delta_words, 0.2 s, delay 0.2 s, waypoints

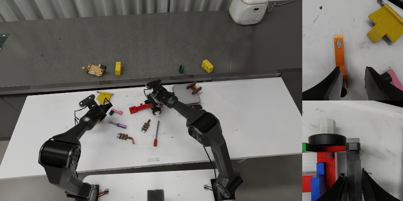R 33 882 555, 4 92 40, 95 -15 26, 17. L -296 856 467, -27 83 49, 82 -7 57, 27. Camera 933, -1 85 53, 100 2 0

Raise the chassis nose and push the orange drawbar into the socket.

R right 2 down 4 tipaway 0 close 17 L left 16 down 16 near 4 tipnear 5 ccw 7 tipleft 4 open 2
